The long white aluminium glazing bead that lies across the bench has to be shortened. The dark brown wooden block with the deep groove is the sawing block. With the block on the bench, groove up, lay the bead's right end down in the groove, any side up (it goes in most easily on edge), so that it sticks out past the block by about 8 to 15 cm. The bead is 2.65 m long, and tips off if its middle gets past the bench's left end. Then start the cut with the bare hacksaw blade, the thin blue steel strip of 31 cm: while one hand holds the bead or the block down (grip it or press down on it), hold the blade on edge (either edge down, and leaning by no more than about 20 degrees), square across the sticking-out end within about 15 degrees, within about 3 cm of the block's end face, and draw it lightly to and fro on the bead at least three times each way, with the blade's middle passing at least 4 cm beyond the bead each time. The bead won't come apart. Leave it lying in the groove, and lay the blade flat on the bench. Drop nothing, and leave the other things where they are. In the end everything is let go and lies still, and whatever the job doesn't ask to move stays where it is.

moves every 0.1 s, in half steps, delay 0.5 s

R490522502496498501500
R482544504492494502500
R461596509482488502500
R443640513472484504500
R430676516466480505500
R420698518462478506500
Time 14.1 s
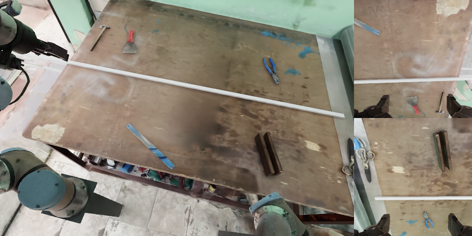C561 R645613313515587547403503526088 L406617371510588547403498524087

R414710519461476507500
R412716520458474505500
R410718518458474505500
R410720518456474506500
R409718516458474505500
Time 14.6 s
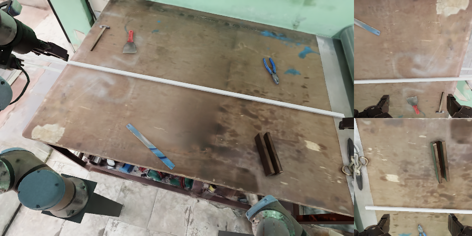C561 R638632315510592537402504518088 L406617371510588547403498524087

R409718516458474505500
R423688513464478506500
R435656511470482505500
R454606506478488503500
R472566502486492501500
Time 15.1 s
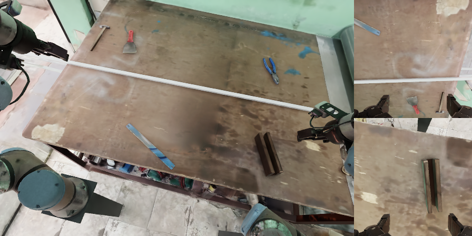C561 R625664319503598517400503504088 L406617371510588547403498524087

R484536502492496500500
R492518500
R496508501
R498504500
hold
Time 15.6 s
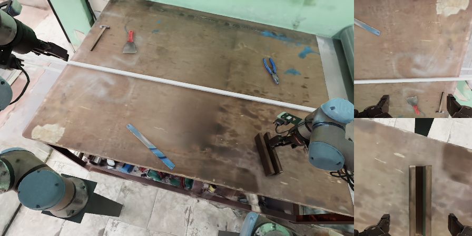C561 R615688321500600501400500494088 L406617371510588547403498524087

hold
hold
hold
R502514500
R500528500
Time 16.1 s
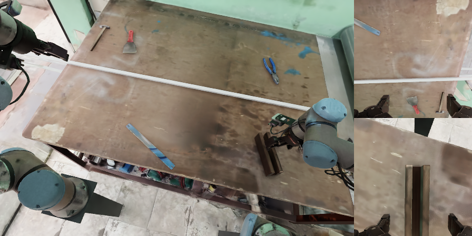C561 R614690321500600499400500493088 L406617371510588547403498524087

R500556502
R500580502
R500588502
R500590500
R500574500
R498560498
R498538498
R498524500
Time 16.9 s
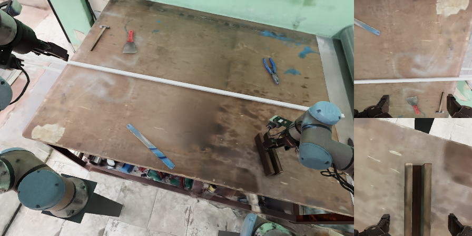C561 R614698321500600500400500493088 L406617371510588547403498524087

R500512500
R500506500
hold
hold
R500502500500500502460
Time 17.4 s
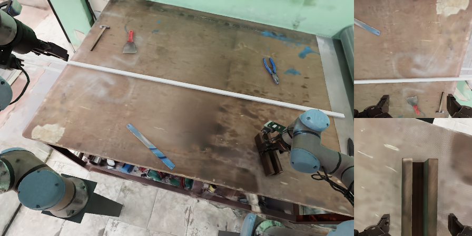C561 R614707321500600500400500493088 L406617371510588547403498524087

R500502500500500502460
R500500500500500500460
hold
R500498500500500500460
R500498500500500500469
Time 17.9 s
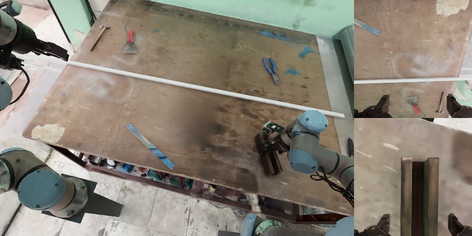C561 R614708321500600500400500493088 L406617371510588547403498524087

R500480500500500500477
R500464500500500500477
R507430505500496500477
R514404509502492500490
R546410522502468500490
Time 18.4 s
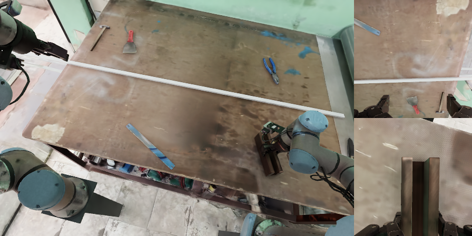C561 R614708321500600500400500493053 L406617371510588547403498524087

R576426536502448500490
R608452552502424500490
R633474563500408500490
R649492569500396500490
R660502573500390500490
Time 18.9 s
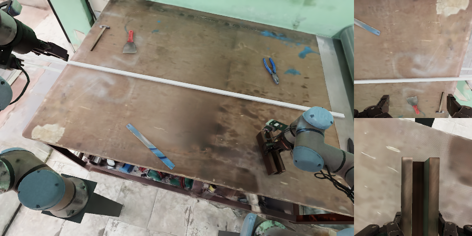C561 R615700321500600499400500490053 L406617371510588547403498524087

R660508573500388500490
R660510573500390500490
R642518567500402500490
R626524558500414500490
R598534546502434500490
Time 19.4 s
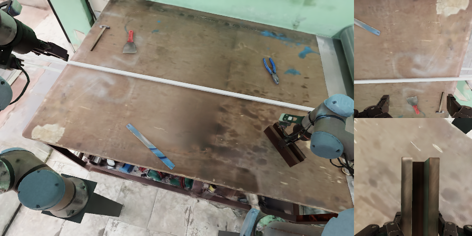C561 R633694330500600500414499449053 L406617371510588547403498524087

R575542534502450500490
R548550522502468500490
R530556514500480500490
R516552509500490500490
R507546505
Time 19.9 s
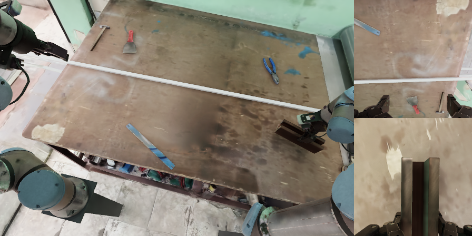C561 R654697340499600499451499413053 L406617371510588547403498524087

R502534502
R502520500
R502512500
R502506500
hold
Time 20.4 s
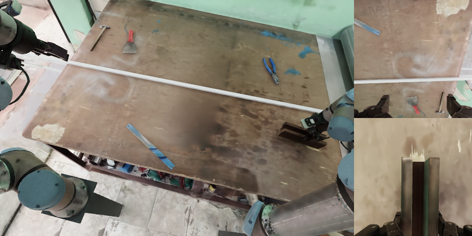C561 R660704342500600500463500407053 L406617371510588547403498524087

hold
hold
hold
R500500500500500500524
R500498500500500500524
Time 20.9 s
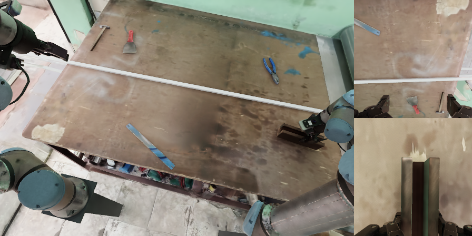C561 R660707342499600500464499407053 L406617371510588547403498524087

R500492500500500500524
R500486500500500500524
R498458502500500500522
R499430504502500500505
R490414531502496500494
R482404557502492500494
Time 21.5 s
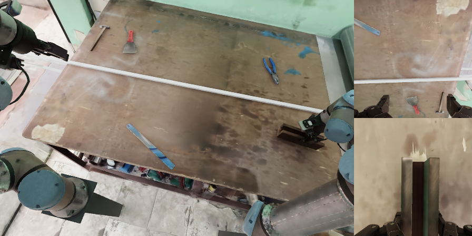C561 R660707342500600500464500407054 L406617371510588547403498524087

R464410604500486500484
R450416644500482500484
R441426675500478500476
R435432693500476500479
R440444673500480500480
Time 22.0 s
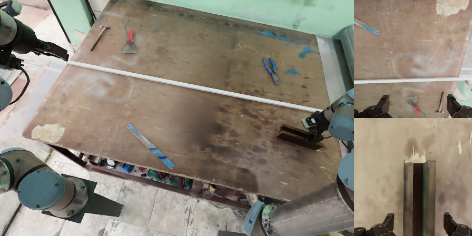C561 R660699344500600500464500407077 L406617371510588547403498524087

R447454647500482500485
R461468601500488500491
R475480563500492500500
R485488534
R491494516
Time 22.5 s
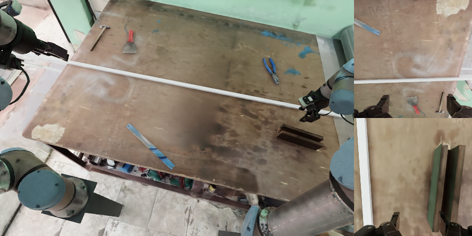C561 R653687367500600500474500403054 L406617371510588547403498524087

R494498508
R497498505
hold
hold
hold
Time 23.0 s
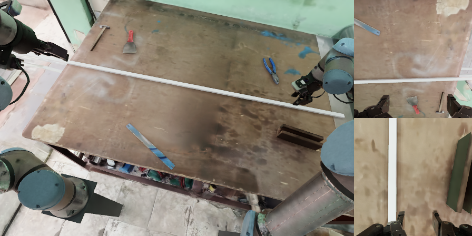C561 R648684379500600500479500402045 L406617371510588547403498524087

hold
hold
R504512507
R506522517
R515548540
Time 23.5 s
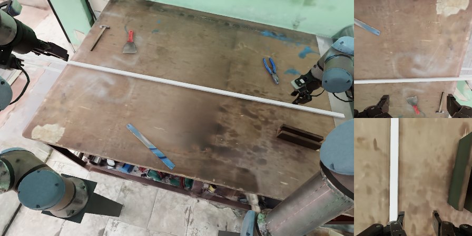C561 R648684380500600500480500402045 L406617371510588547403498524087

R521570559
R526586572
R530596577
R526596570
R524594562
R516586546
R511578532
R506572519
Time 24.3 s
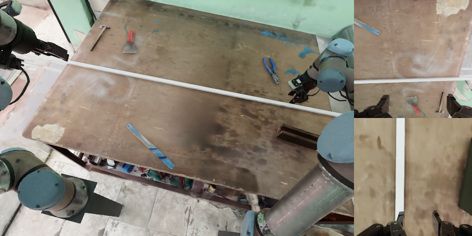C561 R651693387500600500480500402045 L406617371510588547403498524087

R505566511
R503564505
R500564500
R500554498
R500544498
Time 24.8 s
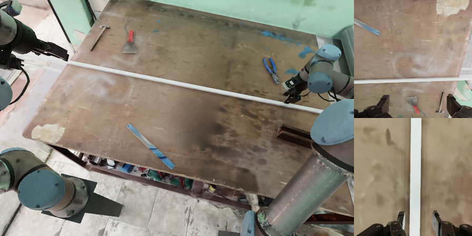C561 R653706395500600500480500402045 L406617371510588547403498524087

R500530498
R500520498
R500512500
R500508500
R500504500
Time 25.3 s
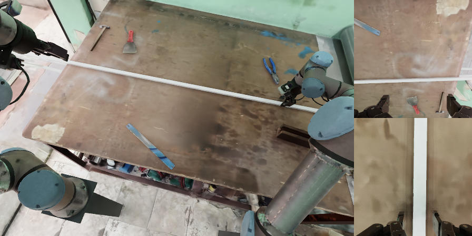C561 R654714396500600500480500402045 L406617371510588547403498524087

hold
hold
R500502498500500500460 L513516493498510502500
R500502498500500500460 L528532486497522507500
R500500498500500500460 L559568468495548513492
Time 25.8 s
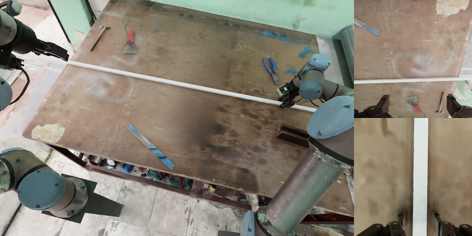C561 R654717396500600500480500402045 L406617371510588547403498524087

L586598454494570520492
R500486500500500498465 L608624441493588524487
R500474500500500498479 L622640432492598526487
R490448484485502499479 L627650428490604529487
R480424467473504500479 L631654426490606529490
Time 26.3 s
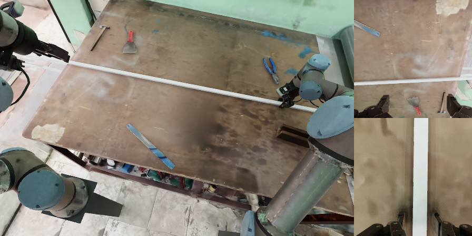C561 R654717396500600500480500402035 L408620370511588546404497529087

R462410439451508503490 L632656423490608531488
R449404417434512507490 L632658423490610531489
R438410399421514512490 L632658423489610531488
R432420390411516516490 L630658422489610531489
R432440386406516519490 L630658422489610531487
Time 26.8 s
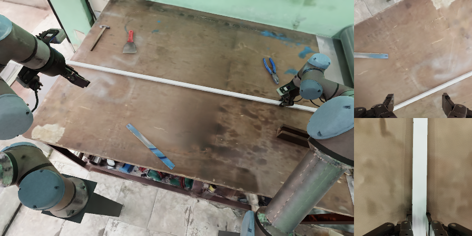C561 R653714394500600497479497402022 L425639361518592535430488570074

R430454387405516523490 L630658422489610531489
R430470387403516526490 L630658422489610531488
R430480389404516528490 L630658422490610531489
R430486391404518530490 L629656424490608529488
R431490394405518532490 L627656425490608529490
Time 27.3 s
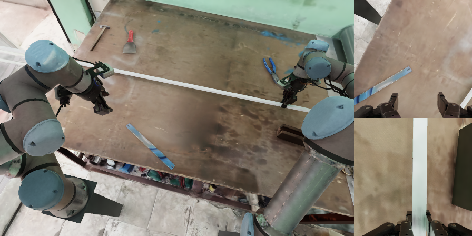C561 R645702381493591460474460412022 L446663350518597518482485597059

R441492411418516529490 L608634435491592525491
R451492427431514524490 L590614445493578522493
R469494452454508516490 L561578462495552515500
R481494471472506510490 L540546477496532509500
R491496486485504505490 L522524487497518505500
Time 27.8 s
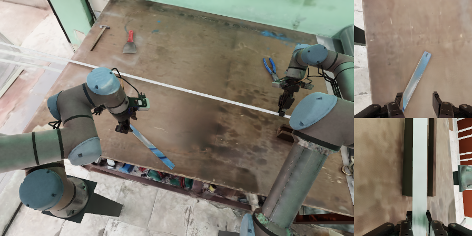C561 R634699363477559422477419446022 L466686339509599505540492591047

R497498495493502504490 L511512493498508502500
L505504497
L503502497
hold
hold
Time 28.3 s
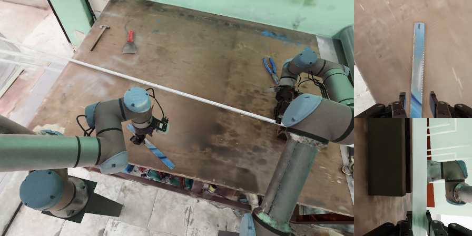C561 R628698355468532411484405472022 L476700333500600500567500575039

hold
hold
hold
R500502500 L500512502500500500492
R500506500 L500524502500500500492
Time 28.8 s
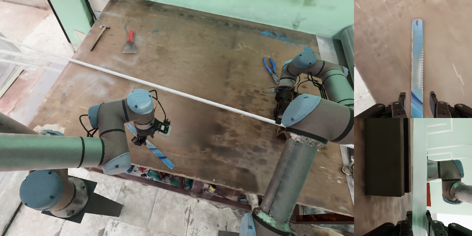C561 R628698354467530411484405474022 L477700332500600500568500573039

R500512500 L499552504500500500492
R500518498 L497578505
R500524498 L497584505
R502528498500500502490 L497582505
R502530498 L497570505
R502530498 L497556503
R502530498 L497542503
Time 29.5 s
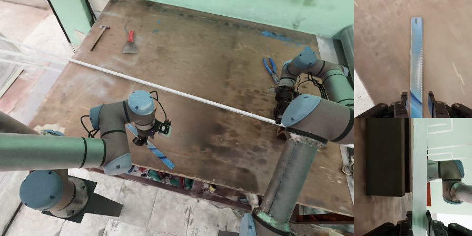C561 R628699355467531411484405473022 L478704333500600500568500573031

R502530498501500504490 L496532501
R500526498 L494522501
R500522498 L494514501
R500516500 L494508501
R500510500 L496506501
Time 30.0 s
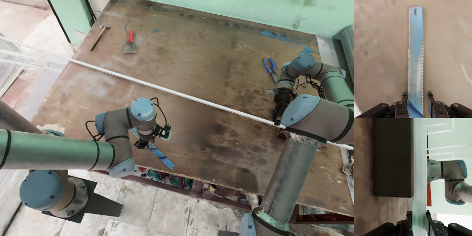C561 R628703354467531411485405473022 L478714333500600500568500573031

R500506500 L496504501
L496504501
L498502500
hold
hold
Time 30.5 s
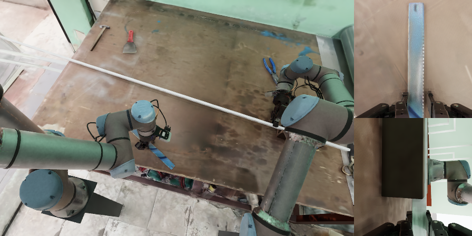C561 R628706354466531411486405472022 L478717333500600500568500573031

R500500500500500500533 L498500498
R500500500500500500533 L498498498
R500500500500500500533 L498498498500500500468
R500500500500500500533 L498498498500500500468
R500500500500500500530 L498498500500500500468
R500500500500500500512
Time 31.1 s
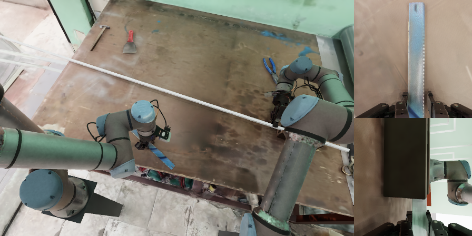C561 R628706354466530411487405473022 L477717333500600500568500573031

L498494498500500500474
L498494500500500500479
L498496500500500500486
L498496500500500500493
L500500500
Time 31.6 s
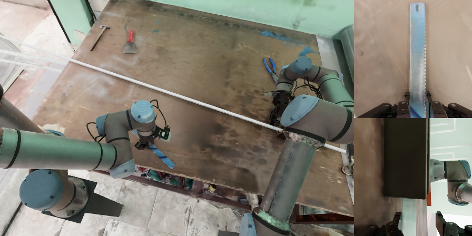C561 R628706354466530411487405473055 L477717333500600500568500573021

hold
hold
hold
L500498500500500500534
L500496500500498502534
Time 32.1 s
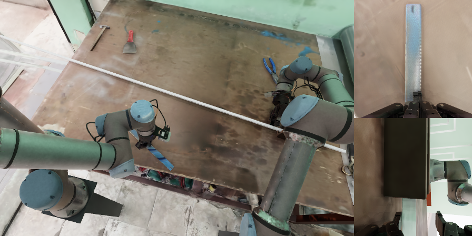C561 R628706354466530411487405473054 L477716333500600500568500573000

L498496498500498502534
L495496495500498500534
L494496493500500500521
L494496491500500500505
L494500491
L497502495
L499504496
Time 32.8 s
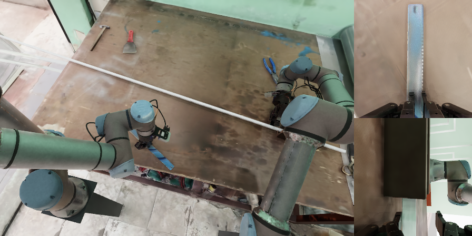C561 R628706354466530411487405473054 L476717333500600500568500574028

L500506498
L500504498
hold
hold
hold
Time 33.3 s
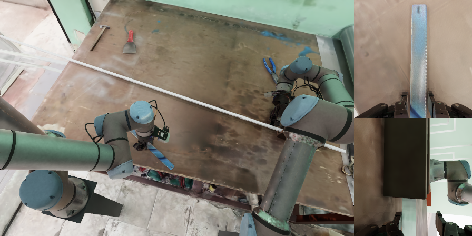C561 R628706354466530411487405473054 L476716332500600500568500574033

hold
L502500502
L505500503
L505500503
L505500503
L505500503
L503498503
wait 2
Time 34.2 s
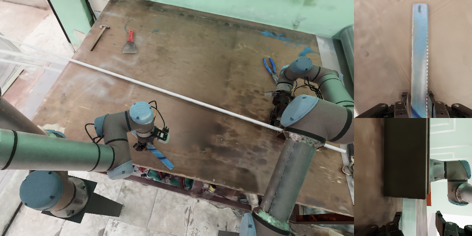C561 R628706354466530411487405473054 L476717332499600500568501574033

hold
L500500500
L500502500
hold
hold
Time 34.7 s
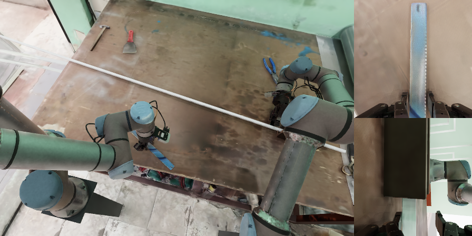C561 R628706354466530411487405473054 L476717332500600500568500574033

hold
hold
hold
L500502498
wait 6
L498500500
L498498500
hold
hold
R501500506 L498498500500500500466
R505498511 L498498500500500500466
R509494521504500499500 L500498500500500500466
R511488530507500496500
R510468528526500490500 L500482500500500500473
R510448526544500484500 L500466500500500500473
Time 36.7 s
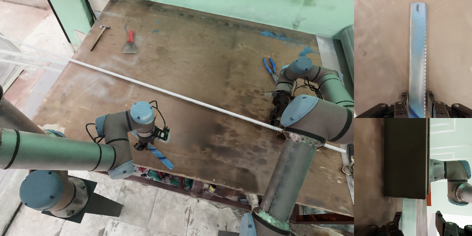C561 R628706354466530411487405473054 L476717332500600500568500574033

R503428524556504477500 L502430502500500500473
R497412523565508471500 L504396501
R483414533553520472500 L522380507501506494490
R471418543541532472500 L540374514502512489490
R456430559521548477500 L578390528504526481490
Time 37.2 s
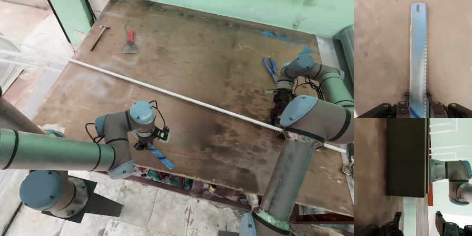C561 R630705358467536413484407467054 L476716332499600500568501574026

R446438569506560482500 L612406541506536474490
R438446579497568484495 L650428555509548465490
R435448586489572488495 L681446566511558459490
R432452589485574489493 L701460572512564452490
R432456589483574489490 L712466578511568450490
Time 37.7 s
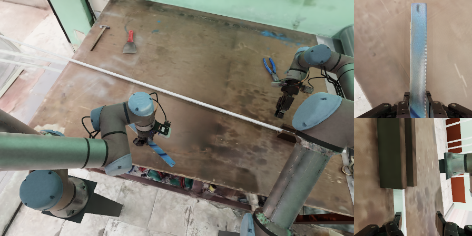C561 R628693363467563429468422446054 L479701333502600500570499571026

R432454589483576489494 L716470579513570448490
R432454589484576491500 L719470580513570448490
R432454589484576491495 L719472580513572448490
R432454591484576491500 L719472580513572448490
R432454589484574491500 L719472580513572448490
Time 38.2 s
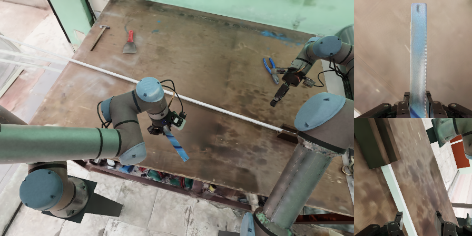C561 R618685375448564443446424465049 L504692342522598501585480549026

R431456587484572491500 L719472580513570448490
R431470575486564493500 L716474579513570448490
R428480563488556492500 L714474579513570448490
R426498543490544494500 L683478568511560457490
R424514527493532495500 L652482556510550463490
